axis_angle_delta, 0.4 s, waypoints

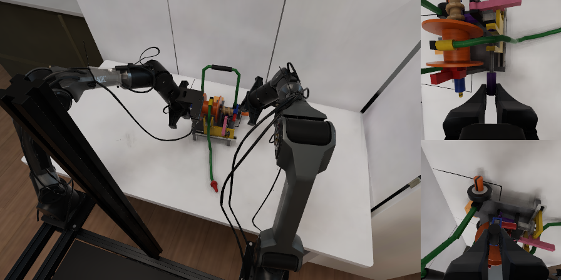R 447 -137 144, 25 47 -85, -94 -8 -32, 15. L 363 42 140, 26 -21 -94, -96 -7 -25, 12. Camera -159 -195 799, 55 16 -82, 29 -96 0

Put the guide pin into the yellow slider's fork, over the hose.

right position: 0.0 0.0 0.0; rotation: -0.23 0.43 0.87 0.8; gripper: 0.0
left position: 0.0 -0.4 0.1; rotation: -0.55 0.06 0.83 0.5; gripper: 0.0
